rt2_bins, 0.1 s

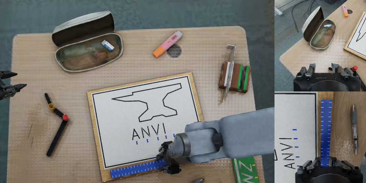R 258 -20 44, -6 31 -95, -99 -16 1, 24. L 501 376 170, 37 -44 -82, -77 -64 0, 43. Camera 110 50 1324, 28 -1 -96, -4 -100 0

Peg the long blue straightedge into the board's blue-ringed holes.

0 128 128 128 128 128 128 225 128 128 128 128 128 128 146
